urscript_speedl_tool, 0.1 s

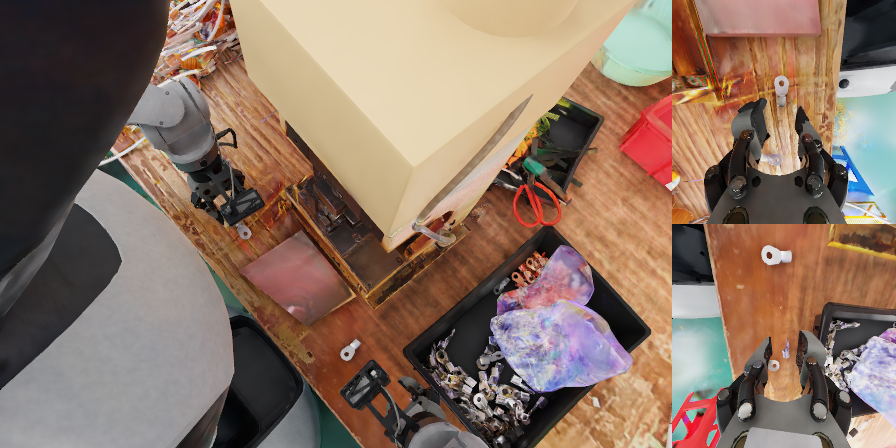R 106 889 5, -16 91 39, 71 -17 68, 34. L -198 911 338, 22 93 -30, -81 0 -58, 35. Camera 954, 0 95 32, 100 0 0

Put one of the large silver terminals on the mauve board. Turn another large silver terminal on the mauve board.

speedl(in_tool([-0.026, -0.027, -0.005, -0.03, -0.01, -0.12]), a=5) # right
rq_move(183) # right
speedl(in_tool([0.000, 0.000, 0.000, 0.00, 0.00, 0.00]), a=5) # left
rq_move(182) # left
